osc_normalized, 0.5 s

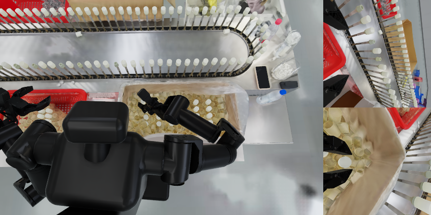R 297 -42 244, 36 48 -80, 80 -60 0, 36. L 259 443 412, 75 -30 -59, -38 -93 0, 103. Camera 30 -177 1322, 22 2 -98, 10 -100 0

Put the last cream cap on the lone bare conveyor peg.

[0.003, 0.000, 0.007, -0.001, -0.009, 0.003, 0.65, 0.000, 0.000, 0.000, 0.000, 0.000, 0.000, -1.00]
